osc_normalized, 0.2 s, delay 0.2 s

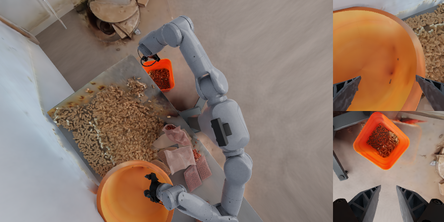R 201 -582 39, -12 -13 -98, 48 -87 6, 23. L 461 200 307, 58 -6 -81, -12 -99 -1, 83. Camera 248 -114 1255, -1 -4 -100, -95 30 0

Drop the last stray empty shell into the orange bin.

[0.209, 0.155, 0.085, 0.030, -0.062, -0.231, 0.42, 0.000, 0.000, 0.000, 0.000, 0.000, 0.000, -1.00]
